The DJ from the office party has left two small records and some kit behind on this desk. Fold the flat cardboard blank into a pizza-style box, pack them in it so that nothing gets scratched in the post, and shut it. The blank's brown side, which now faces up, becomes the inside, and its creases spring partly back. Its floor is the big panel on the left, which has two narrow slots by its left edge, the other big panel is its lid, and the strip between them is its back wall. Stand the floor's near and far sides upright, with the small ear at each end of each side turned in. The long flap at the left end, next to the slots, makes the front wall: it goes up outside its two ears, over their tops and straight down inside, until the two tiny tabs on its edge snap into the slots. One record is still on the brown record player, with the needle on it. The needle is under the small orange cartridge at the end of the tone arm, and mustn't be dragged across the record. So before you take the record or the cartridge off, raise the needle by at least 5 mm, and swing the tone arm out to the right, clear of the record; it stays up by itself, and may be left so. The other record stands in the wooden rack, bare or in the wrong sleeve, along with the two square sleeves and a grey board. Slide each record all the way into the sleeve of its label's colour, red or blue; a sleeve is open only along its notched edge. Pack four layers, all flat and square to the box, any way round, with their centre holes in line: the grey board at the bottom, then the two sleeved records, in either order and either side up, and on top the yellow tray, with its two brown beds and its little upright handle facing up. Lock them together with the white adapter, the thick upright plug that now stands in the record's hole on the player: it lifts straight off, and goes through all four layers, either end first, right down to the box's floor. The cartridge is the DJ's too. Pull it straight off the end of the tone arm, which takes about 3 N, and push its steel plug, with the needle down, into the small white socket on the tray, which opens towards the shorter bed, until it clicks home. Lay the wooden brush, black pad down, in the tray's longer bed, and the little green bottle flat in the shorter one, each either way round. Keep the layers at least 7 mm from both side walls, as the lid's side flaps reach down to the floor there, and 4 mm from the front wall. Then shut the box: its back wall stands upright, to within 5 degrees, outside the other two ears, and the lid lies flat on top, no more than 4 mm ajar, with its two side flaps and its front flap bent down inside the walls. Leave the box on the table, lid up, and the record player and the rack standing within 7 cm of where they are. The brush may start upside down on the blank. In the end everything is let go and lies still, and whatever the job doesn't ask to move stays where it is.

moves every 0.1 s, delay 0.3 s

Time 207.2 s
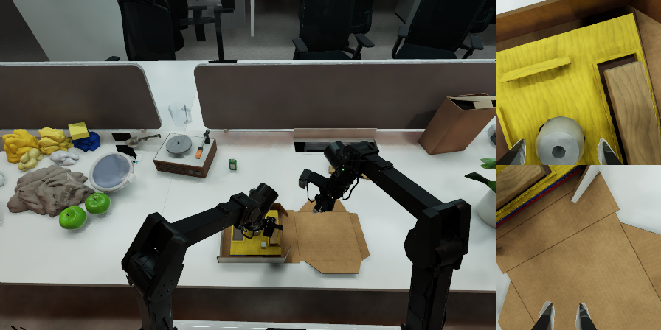C549 R551680357471595492552523582016 L502692348514593533597494475044

L475488527503500500500
L484492518
L485494518502500500500
L481493523503500499500
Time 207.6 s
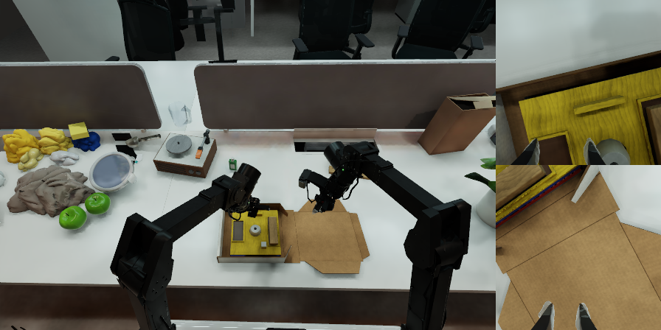C549 R551680357471595492552523582016 L491684359513591539598495479029

L477490528504500499500
L483492521503500500500
L485492520503500500500
L483492524503500499500
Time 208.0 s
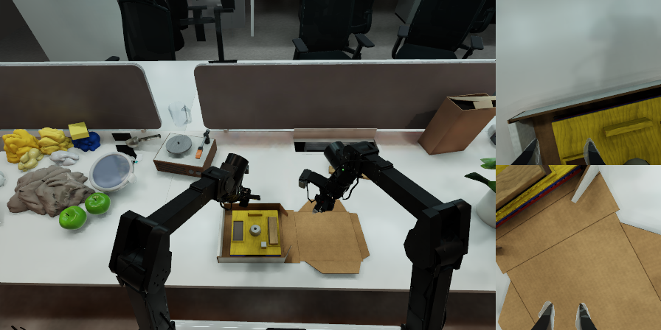C549 R551680357471595492552523582016 L484682367514590541598495479029

L477490529504499499500
L482493520
L485493519502500500500
L483491524503500499500
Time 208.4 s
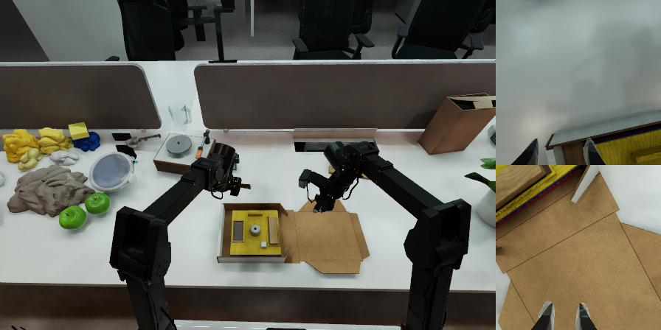C549 R551680357471595492552523582016 L477679376514588545598495480029

L478490528504499499500
L481493519
L484493518502500500500
L482491523502500499500
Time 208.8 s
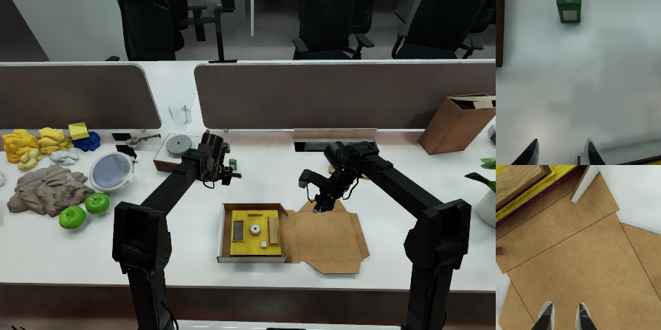C549 R551680357471595492552523582016 L470676385514586549598495482029

L479490528503500499500
L482493518
L485494517502500500500
L484492522503500499500
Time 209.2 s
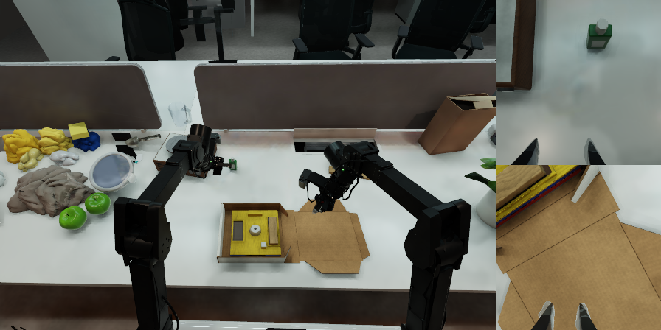C549 R551680357471595492552523582016 L463673395513584552598495483029

L483491525503500499500
L482493519502499500500
L488500514502500500500
L493504513
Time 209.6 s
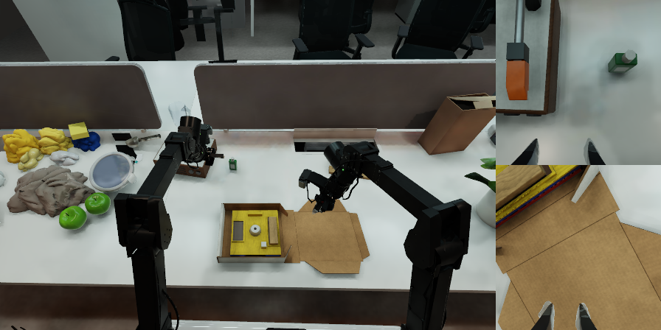C549 R551680357471595492552523582016 L456671403513582556599495484029

L495505513502500499500
L495502512
L495500510
L497500509503500499500
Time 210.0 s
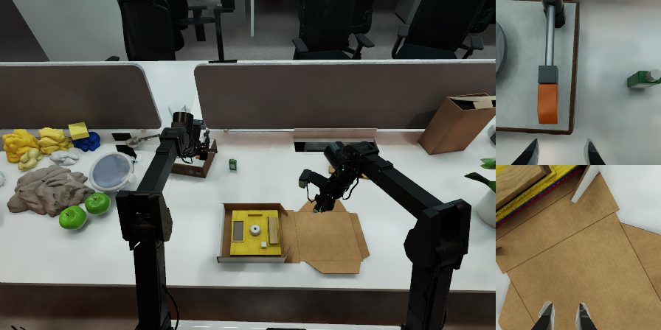C549 R551680357471595492552523582016 L451672409512581557599495485029

L498501508
L497500509
L497501508
L498499505
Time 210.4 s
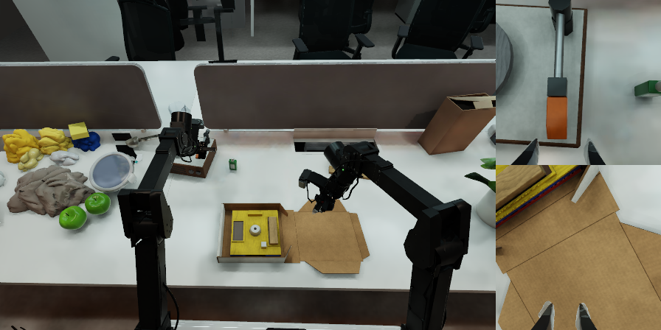C549 R551680357471595492552523582016 L449673412512580558599495486029

L499499502
hold
hold
hold
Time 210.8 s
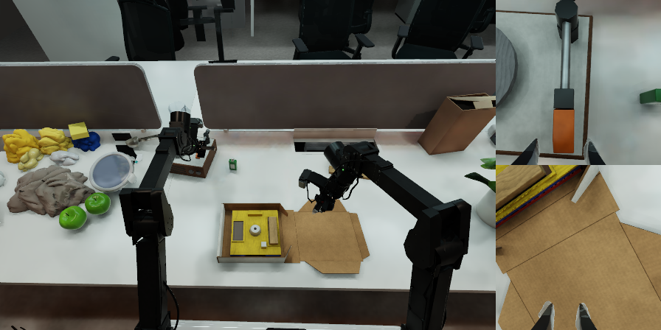C549 R551680357471595492552523582016 L448674414512580559599495486029

hold
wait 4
R486504504500500500484 L500503501
R472508508500500500484 L501506503501500500500
R465511509499500501494 L501508504
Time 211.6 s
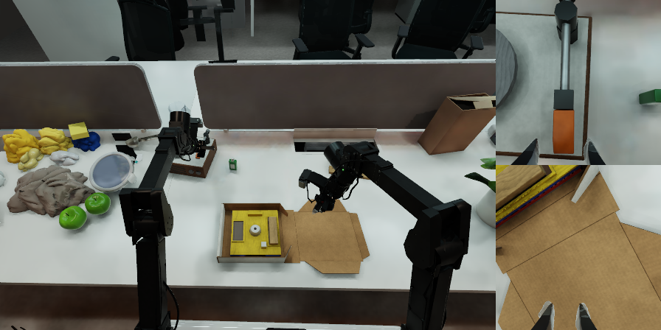C549 R551680357471595492552523582016 L448674414513580559599495486029

R466512509 L501511505
R466511510 L501512506
R466511508 L501512506
R466512508 L501509505
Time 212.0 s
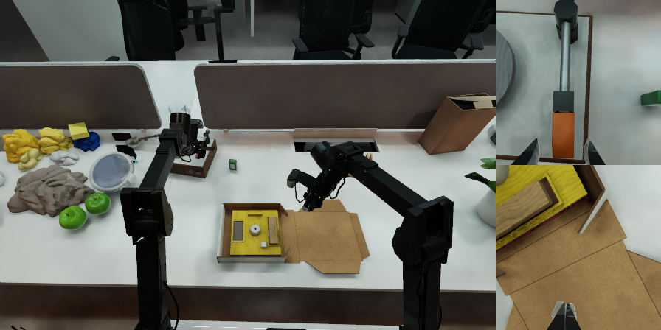C549 R542682360471595492551523583000 L448676415513579560599495486029

R466512509 L501507504
R468512508 L501505503
R472520506 L501503502
R474526506 L501502501
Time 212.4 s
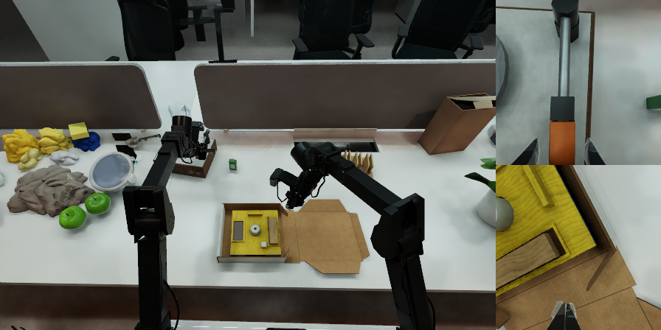C549 R529686363470595492551523583000 L448680417513579559599495486029

R480525506
R489514504
R497504502
R500501502
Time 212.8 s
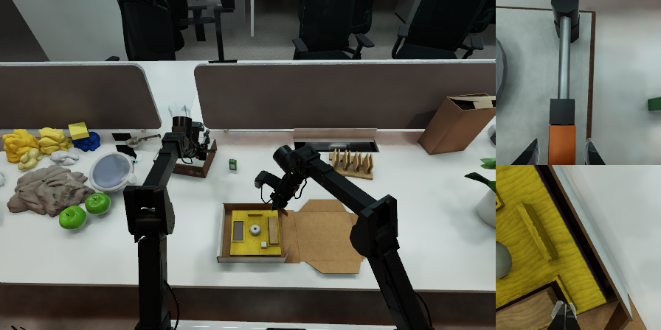C549 R518693366470595491551524582000 L448680417513579560599495486029

R501501502
R501501502 L500500500500500500471
R501501501 L500500500500500500471
L500500500500500500484
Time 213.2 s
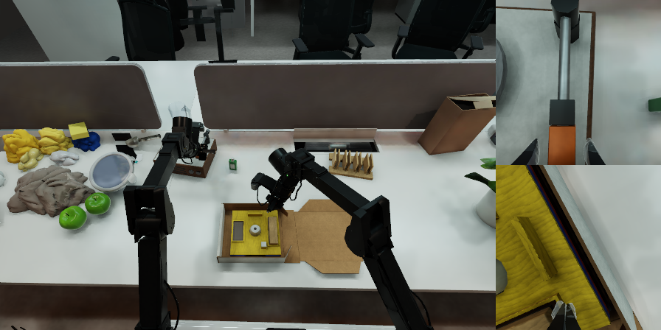C549 R516695366470595491552524582000 L448681417513579560599495486029

L500500500500500500484
L500500500500500500484
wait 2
L499500496
L499500492
L499500489
L498500485
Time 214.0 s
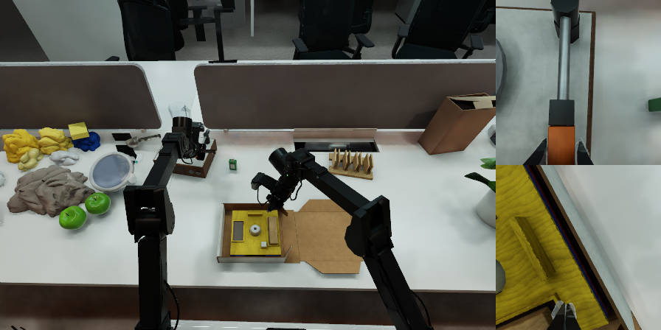C549 R516695366470595491552524582000 L448681417513579560599495486017

L497500483
L496499482
L505489478502508500490
L515481474502516500490
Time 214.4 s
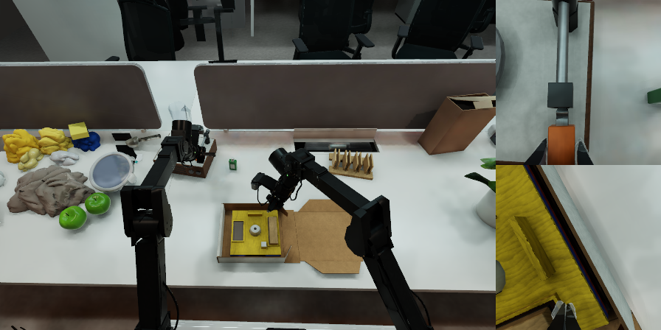C549 R516695366470595491552524582000 L448682413513579559599495486017

L515482482502514500490
L516491480501514500490
L519501472500515500490
L520501472500515500490
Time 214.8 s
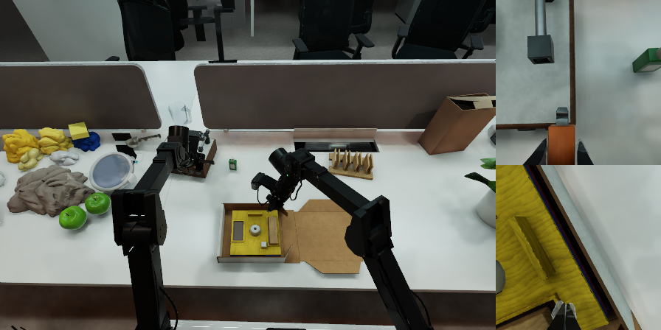C549 R516695366470595491552524582000 L450680405519580558597494476017

L521497474502516500490
L522497472502517500490
L520498473502515500490
L521499473502516500490
